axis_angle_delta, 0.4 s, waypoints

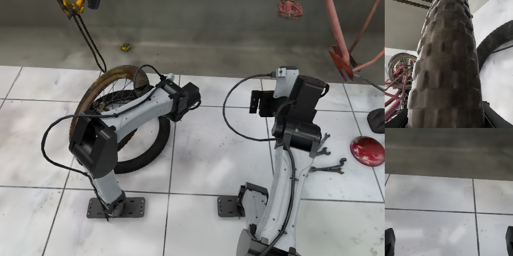R 268 -272 330, 85 1 -52, 2 -100 1, 98. L 336 139 240, 61 72 -33, -1 -42 -91, 43. Camera -140 -39 867, 48 0 -88, -1 -100 0

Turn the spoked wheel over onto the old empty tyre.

right position: 0.0 0.0 0.0
left position: -1.7 -2.5 -8.8; rotation: -0.78 0.53 0.34 8.1; gripper: 4.1
